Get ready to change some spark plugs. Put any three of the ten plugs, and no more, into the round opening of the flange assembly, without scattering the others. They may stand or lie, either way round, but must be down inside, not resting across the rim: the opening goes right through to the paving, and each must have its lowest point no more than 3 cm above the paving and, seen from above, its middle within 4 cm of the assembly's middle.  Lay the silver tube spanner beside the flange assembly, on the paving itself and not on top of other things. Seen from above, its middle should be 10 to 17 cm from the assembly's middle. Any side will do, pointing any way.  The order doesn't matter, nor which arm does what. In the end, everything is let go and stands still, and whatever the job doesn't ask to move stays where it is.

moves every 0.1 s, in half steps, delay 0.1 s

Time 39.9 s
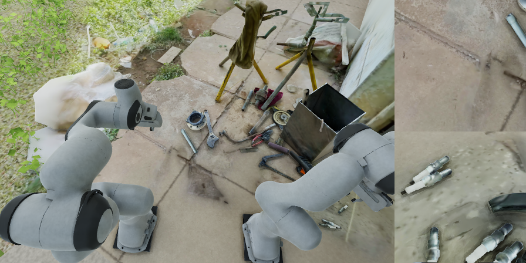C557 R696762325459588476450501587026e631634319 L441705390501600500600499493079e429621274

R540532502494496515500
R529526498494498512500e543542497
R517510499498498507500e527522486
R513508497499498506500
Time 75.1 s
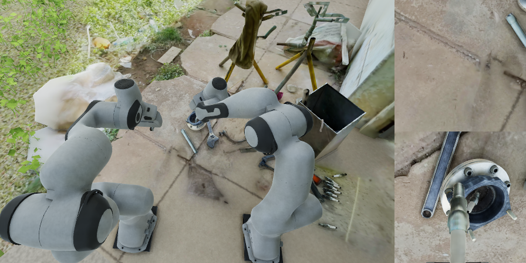C557 R514734455479590537414500449010e568635345 L441705390501600501600499493079e429621274

R465506527505486506500
R482500516504492505500
R485502514504494505500
R483502513504494502500e515516519
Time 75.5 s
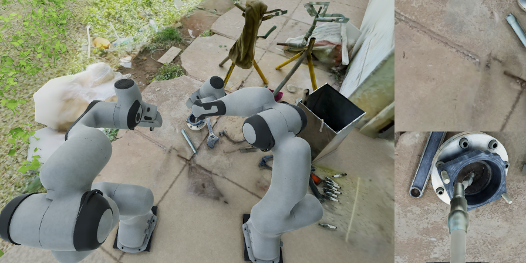C557 R508735460473588538418500442009e568640351 L441705390501600501600499493079e429621274

R479504516504494505500e516518523
R488504514502494503500
R490500510502494503500
R483498508
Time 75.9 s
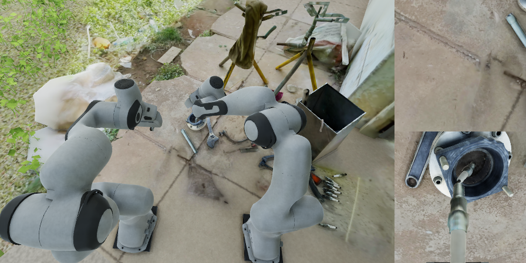C557 R505736463470587539421500439009e570642354 L441705390501600501600499493079e429621274

R487502510502496503500
R489504511502494503500e512516516
R493502508
R499500506
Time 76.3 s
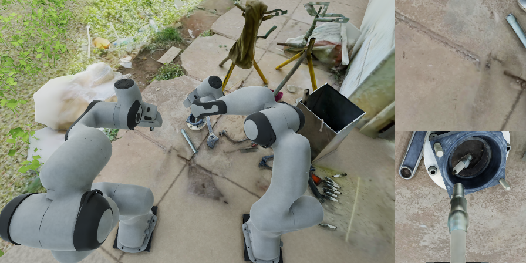C557 R502736464467586539423499436009e570644355 L441705390501600501600499493079e429621274

hold
R496498498
hold
hold
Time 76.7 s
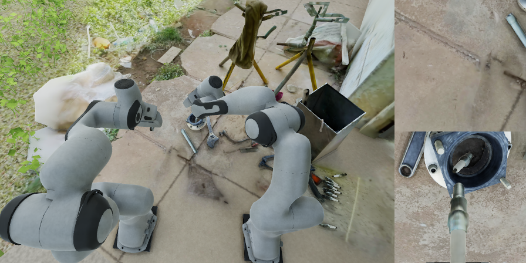C557 R502736465467586539423499436009e571645356 L441705390501600501600499493079e429621274

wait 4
R502520496503500500500
R503542490504500502500
R506566488506500505500
R506570488506500505500
R509560488507500502500
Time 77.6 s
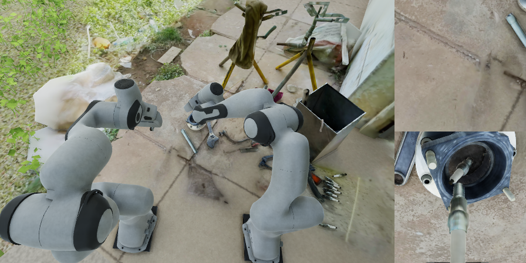C557 R503745462465584541423499436009e571648358 L441705390501600501600499493079e429621274

R505530494
R502524496e505514509
R502526496e507516512
R508536494
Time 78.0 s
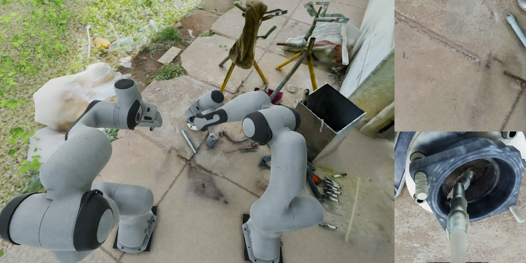C557 R504753461464583543423500436009e571651361 L441705390501600501600499493079e429621274

R503524498
R500514497
R500514497
R503518498
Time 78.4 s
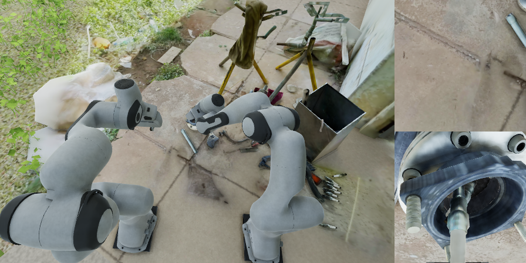C557 R505757460464583543423500436009e571654362 L441705390501600501600499493079e429621274

R503518498
R502512499
R502512499
R500514497
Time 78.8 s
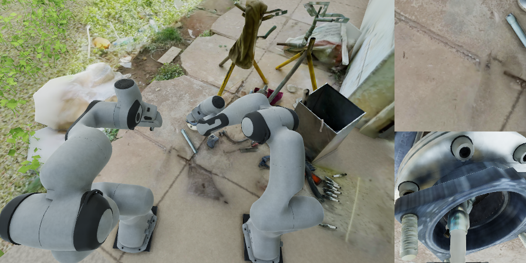C557 R506760459464583543423500436009e571655363 L441705390501600501600499493079e429621274

R500510497
R500504500
hold
hold
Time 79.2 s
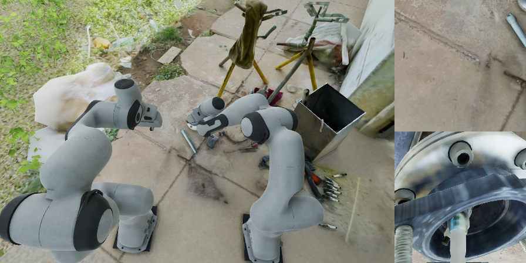C557 R506762459464583543423500436009e571656364 L441705390501600501600499493079e429621274

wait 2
R500502500500500500516
R500502500500500500516
R500500500500500500512
hold
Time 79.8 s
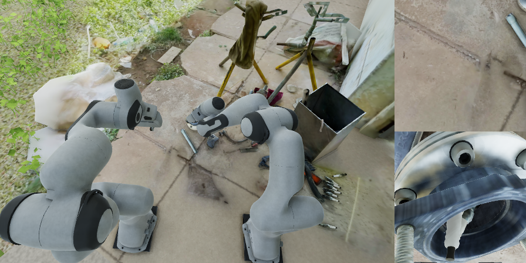C557 R506762459464583543423500436026e571656364 L441705390501600501600499493079e429621274

hold
hold
hold
hold
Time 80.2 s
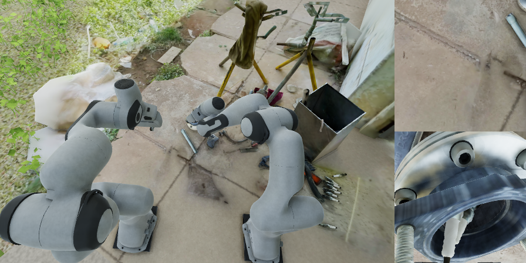C557 R506762459464583543423500436024e571655363 L441705390501600501600499493079e429621274

R500478500496506498500
R500454500492510493500
R502420496486516488500
R504410492483520488500
R521418481480522487500
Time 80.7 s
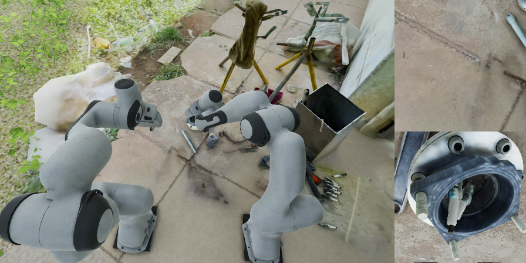C557 R506750459472587540418500443024e568648358 L441705390501600501600499493079e429621274

R532430473477524487500
R543452461477524487500
R547466456480522490500
R553492451482518493500
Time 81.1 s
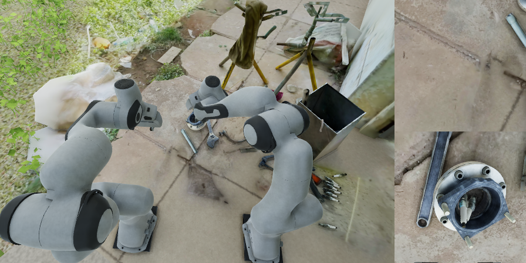C557 R513737453487595530409500459024e568636347 L441705390501600501600499493079e429621274

R556502452484514495500
R555502453484514495500
R553502451484514495500
R552504450485514497500
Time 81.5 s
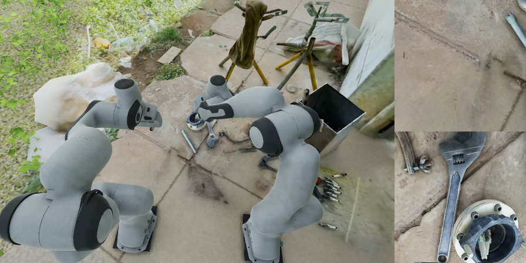C557 R525737444494598519405500470024e571630341 L441705390501600501600499493079e429621274

R552508450485514497500
R553506451485514497500
R553504451485514497500
R553504451486514498500
